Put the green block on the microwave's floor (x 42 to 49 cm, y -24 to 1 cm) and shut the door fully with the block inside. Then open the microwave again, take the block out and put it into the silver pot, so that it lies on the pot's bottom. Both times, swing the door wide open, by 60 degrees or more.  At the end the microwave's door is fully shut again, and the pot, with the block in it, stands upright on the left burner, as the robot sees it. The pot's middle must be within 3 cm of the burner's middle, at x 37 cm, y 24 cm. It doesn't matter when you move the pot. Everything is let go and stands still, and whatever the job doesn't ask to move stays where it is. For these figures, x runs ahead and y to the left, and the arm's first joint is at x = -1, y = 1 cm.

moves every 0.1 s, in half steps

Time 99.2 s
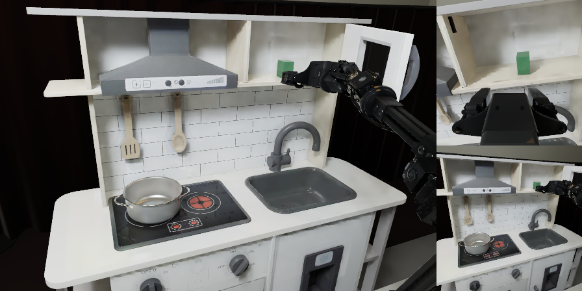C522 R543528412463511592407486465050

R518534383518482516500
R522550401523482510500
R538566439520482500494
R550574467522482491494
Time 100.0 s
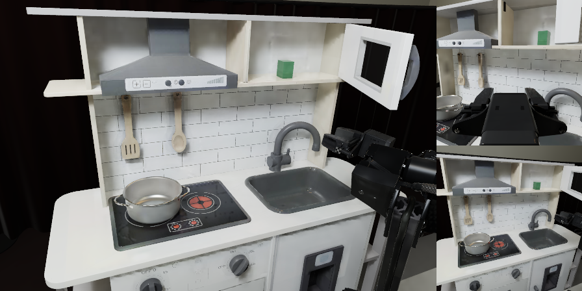C522 R557549390431487571428501430041

R634500471514486515500
R642476467512488514500
R628448469502492504500
R612430477491496496500
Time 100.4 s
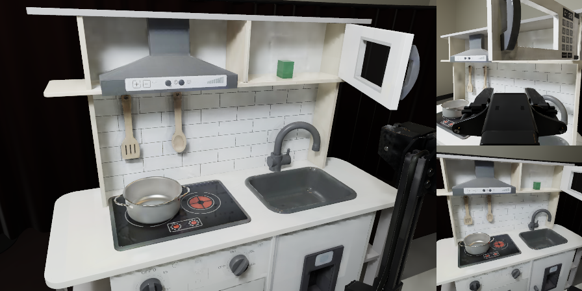C522 R581545384424475560438502422041

R575408484488498486500
R547396490483502482500
R516404492488500483500
R498418493491498486500
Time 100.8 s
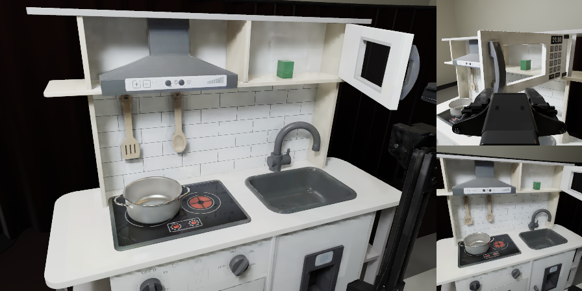C522 R591523382420490560440500420041

R478452503493492492500
R462478511496486495500
R458490513497486498500
R462494511500492497500
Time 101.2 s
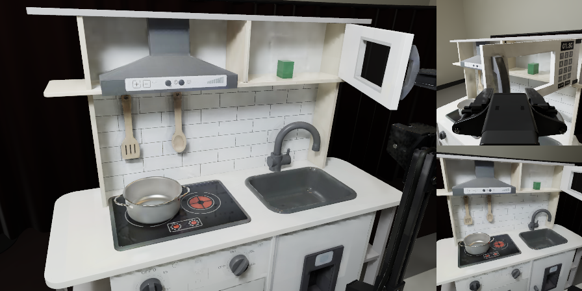C522 R586519384416493554446499416041

R478496506
R486494499
R494496498
R494498498
R496498499
R495498496
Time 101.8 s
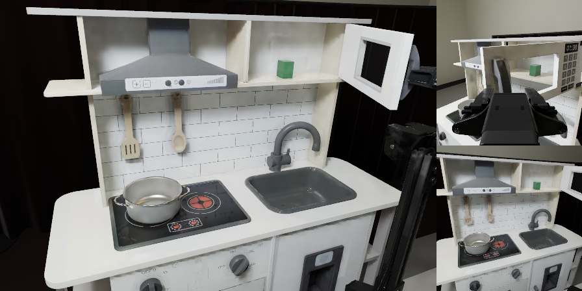C522 R584519385416493553447500415041

hold
hold
hold
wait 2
R487500500498504499500
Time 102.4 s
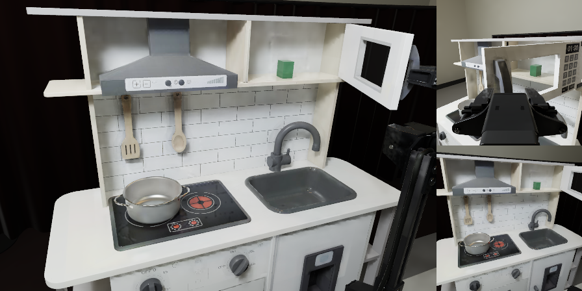C522 R584519384416493554446500416041

R474498501498506499500
R444496501498512496500
R419496504496518492500
R388492513497520488500
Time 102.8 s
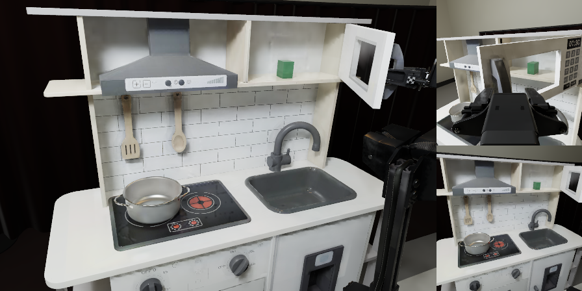C522 R574519387424498565435497424041

R370490520497522488500
R371490528496518489500
R376490532497514490500
R387492540495510494500
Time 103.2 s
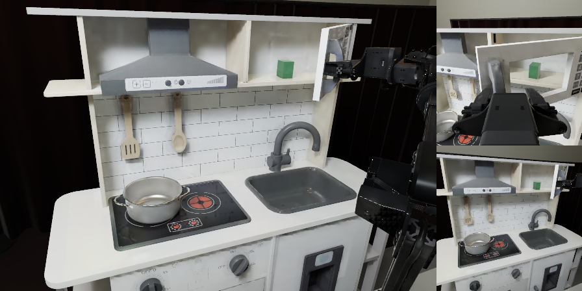C522 R552518395440507580420500440041

R395492543494510495500
R400492557495510494500
R398490569496510495500
R405494576492508497500
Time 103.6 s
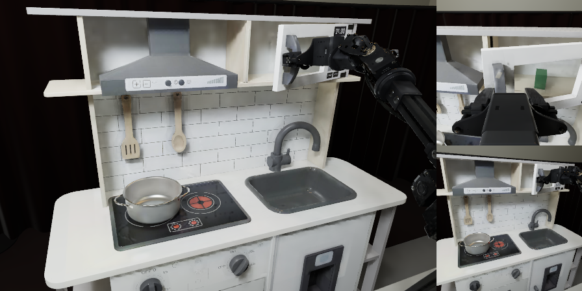C522 R537516407454512588411501454041

R413504582491508496500
R435506576492510497500
R447508568492508497500
R464506548494504498500
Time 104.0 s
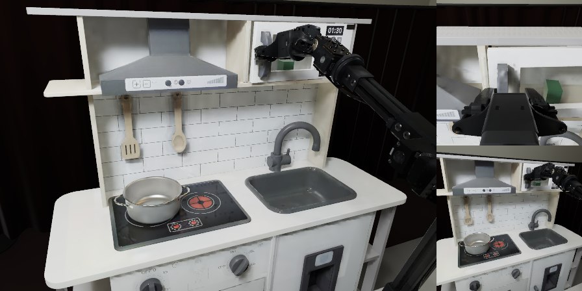C522 R527515420463516591407501462041

R476508532494502498500
R490504517
R492502507
R493508510
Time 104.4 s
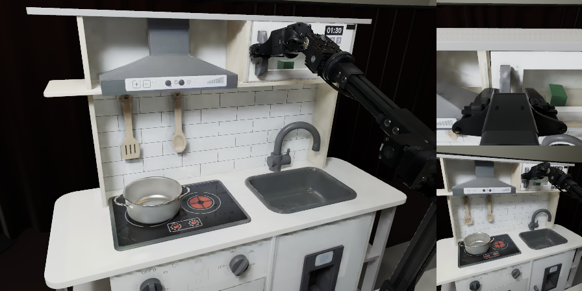C522 R525515422464517592407501464041

R494506508
R494506508
R494508508
R494506508
R495506506
R496506505
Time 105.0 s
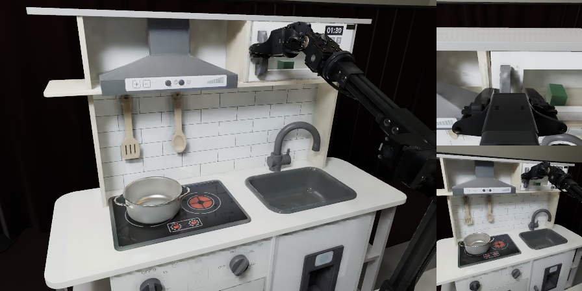C522 R525515422464518592407501464041

R496506505
R496506505
R498504503
hold
R498504503
R498504503
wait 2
R498504503
hold
R498504503
R496504495
R496502485
R497504488500498500460
R497500490502498501460
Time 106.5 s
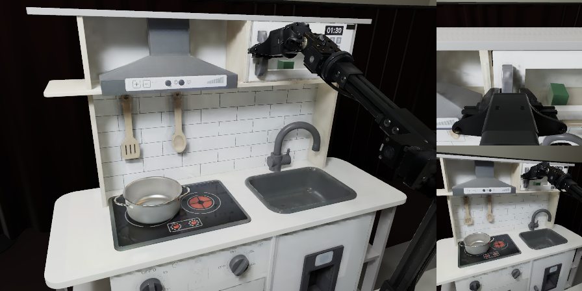C522 R524515421464518592407500464019

R500498493501498498474
R503498492501500498489
R503498492500500500489
R505498494500500500489
R509500484502498501490
R512498474503494502490
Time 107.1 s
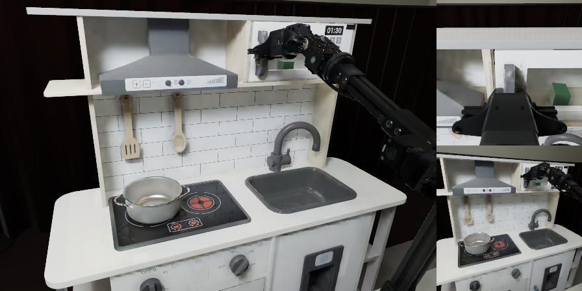C522 R524515421463517591407500463013

R524500455503490502490
R534500441504488501490
R551502428505484504490
R563504420506482505490
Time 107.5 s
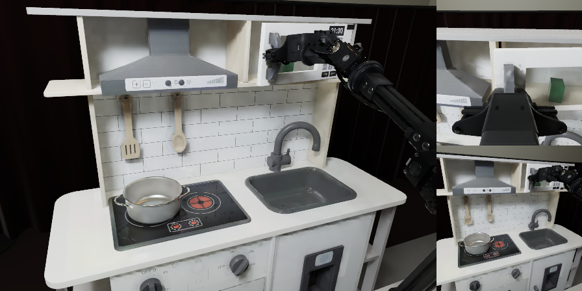C522 R530516410451511586413501450014

R577502418506482505490
R587504421506482505490
R595504431505484506490
R597504441505488506490
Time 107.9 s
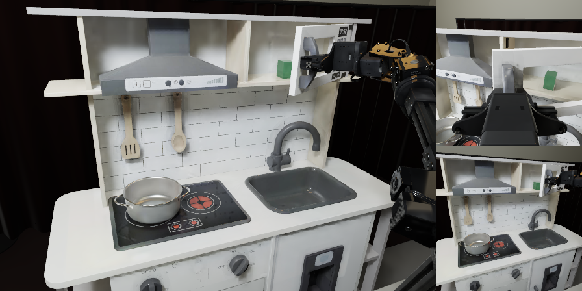C522 R544516396434505575425503434015

R605506447504488508490
R614506451502486507490
R627506461501484508490
R636508469500482510490
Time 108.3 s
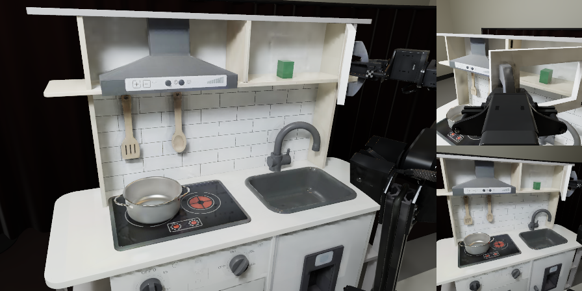C522 R563517387420498560440504420016

R629508482500486510490
R618506489498490509490
R591504496497498508490
R570506500495504506490
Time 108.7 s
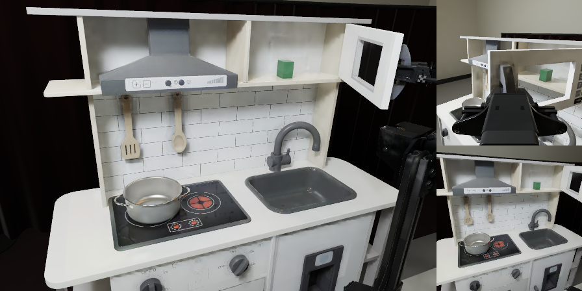C522 R577517385411495546454506412017

R544504495494506505524
R531502496494510505524
R525502496498510503519
R504498495
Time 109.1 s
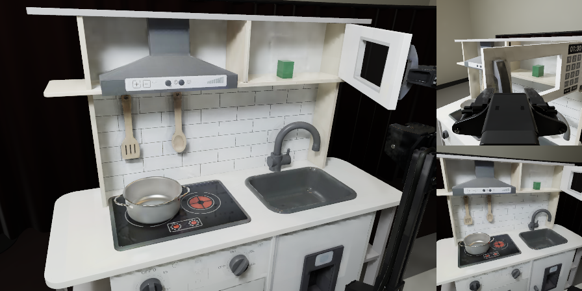C522 R584518385414493551449500414040

R502498497
R501496498
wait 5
R510500493501502498500
R523500490
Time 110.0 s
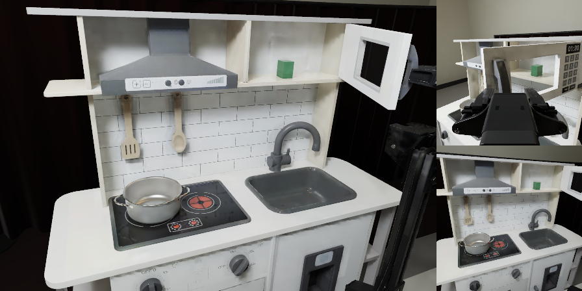C522 R585518384415493552447500415040

R535504486498510499500
R542506484497516498500
R524532485484516485500
R506556489472512474500
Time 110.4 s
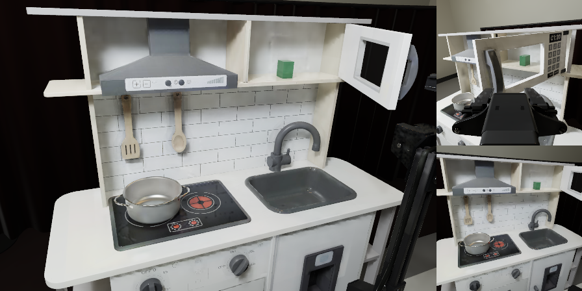C522 R592523383421504562438495421040

R483582480459504462500
R470604470448500456500
R454600461442496454500
R444596455439492454500
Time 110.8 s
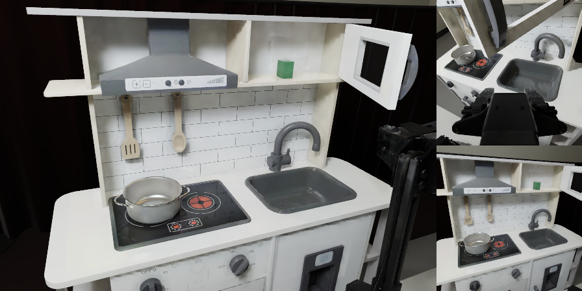C522 R588545376430551550434481427040

R428582463448498453505
R415568473455504454505
R390540500482518464506
R374518525506532475500
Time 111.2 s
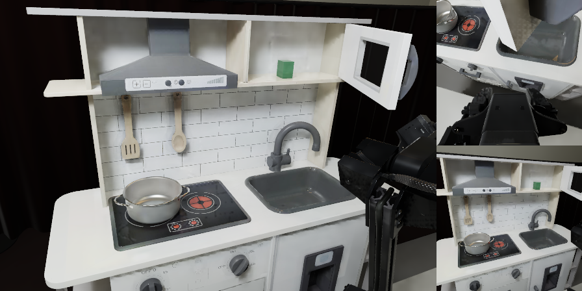C522 R572559374454578542419483444047

R373480539530536497506
R380452550546534515500
R410426567550530523500
R429412574550520523500
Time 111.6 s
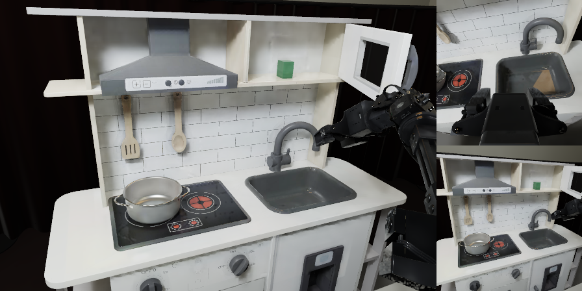C522 R554549388467557576406485470050

R454414588545516514500
R468410596543510502500
R471426608537506498500
R473436615535506494500
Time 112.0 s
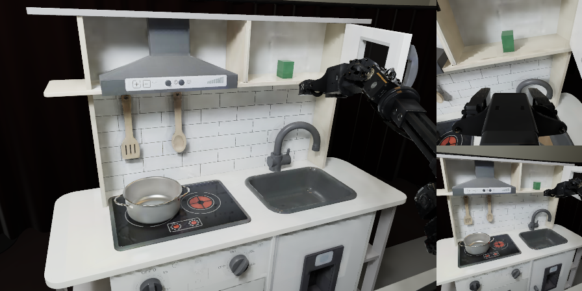C522 R550529407477527594403492479050

R471456606527502490500
R469474594518500489500
R475490566510500493500
R480500543505498496500
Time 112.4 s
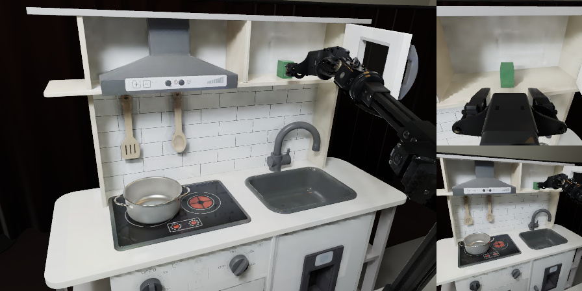C522 R547524424481516597402500480050

R487502520
R492498507
R493498500
R493496500
R493496500
R494496501
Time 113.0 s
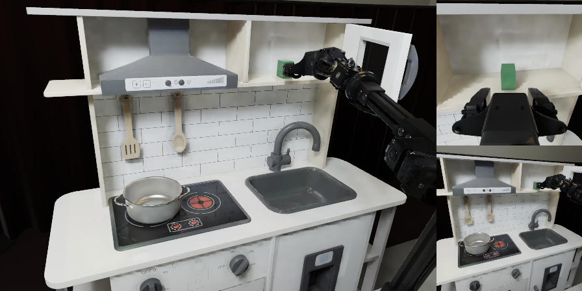C522 R546524425480515597402500480050

R496498499
hold
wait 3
R495502514
R493504530
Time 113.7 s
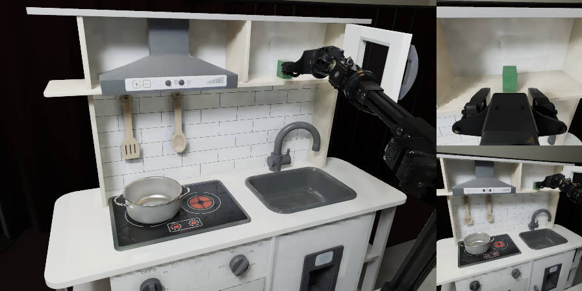C522 R545523426480514597402501480050

R484512558
R480518583
R483522572
R489524552
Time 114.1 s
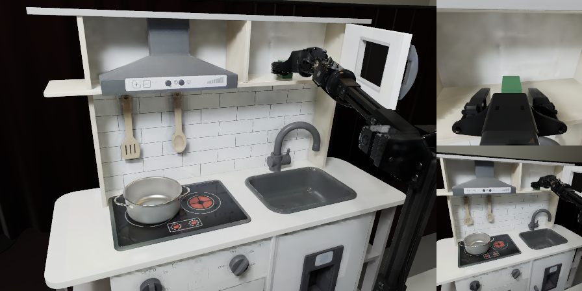C522 R542525438480514597402501479050

R494514525497500500460
R497504508500500500460
R500504503498500499464
R502502501498500499476
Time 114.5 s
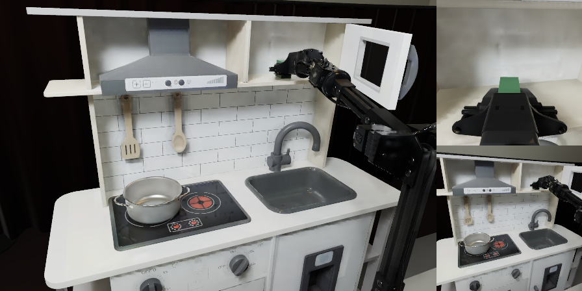C522 R541526441480515597402501479025

R500502500499500502476
R500502500499500502476
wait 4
R502488497
R502478494
R504468465501500498490
